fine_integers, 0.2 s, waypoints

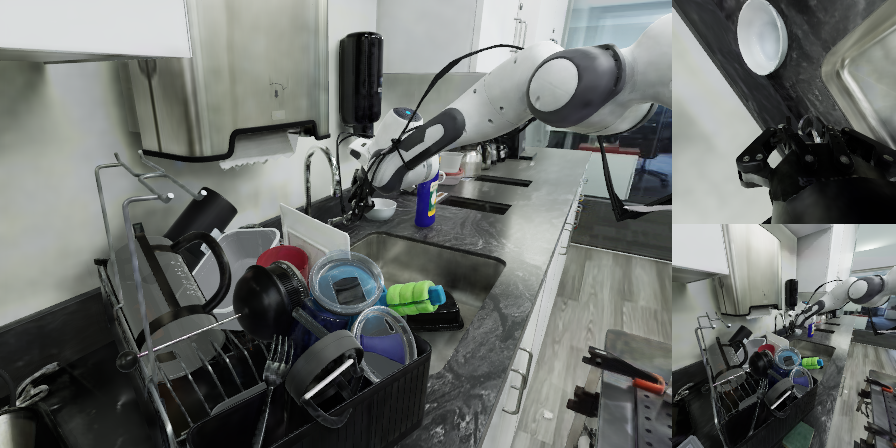R 837 -357 237, 55 -22 -80, -60 57 -57, 45. Camera 248 568 586, 54 -77 -35, -82 -58 0
83659,-35700,23692,-11262,23808,-6327,4492

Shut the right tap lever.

84873,-36257,24495,-11292,23498,-6349,4470
